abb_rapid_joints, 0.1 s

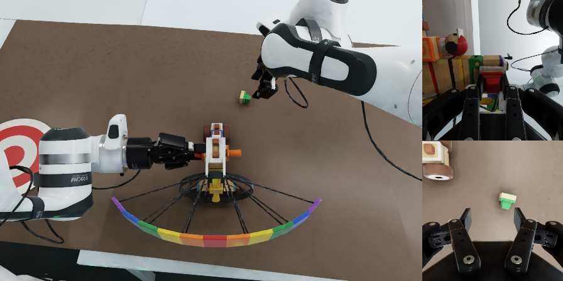R joints 17 20 10 -102 17 133 -77, 595 -52 118, 4 33 -94, 100 7 7, 60. L joints -28 -14 6 -162 -111 104 61, 340 71 185, 12 -99 0, -1 0 100, 31. Camera -7 8 859, 49 6 -87, 10 -99 -1
T_ROB_R: MoveAbsJ [16.6,19.9,9.9,-101.6,16.5,133.2,-77.0], vmax, fine, tool0;
T_ROB_R: g_MoveTo 60.3;
T_ROB_L: MoveAbsJ [-28.4,-14.5,5.6,-162.0,-110.7,103.8,60.9], vmax, fine, tool0;
T_ROB_L: g_MoveTo 30.9;

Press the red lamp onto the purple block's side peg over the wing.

T_ROB_R: MoveAbsJ [16.8,25.2,9.5,-98.7,19.2,136.1,-71.5], vmax, fine, tool0;
T_ROB_R: g_MoveTo 60.6;
T_ROB_L: MoveAbsJ [-28.4,-14.5,5.6,-162.0,-110.7,103.7,60.9], vmax, fine, tool0;
T_ROB_L: g_MoveTo 0.5;
